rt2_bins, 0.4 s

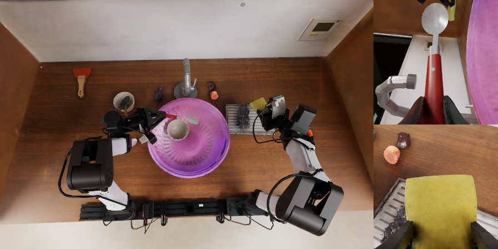R 377 -321 150, 78 26 -57, 35 -94 4, 44. L 347 98 191, 26 -97 2, -10 -5 -99, 16. Camera 28 25 915, 36 -2 -93, -3 -100 1

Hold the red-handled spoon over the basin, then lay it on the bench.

0 131 110 85 127 130 92 166 128 128 128 128 128 128 255
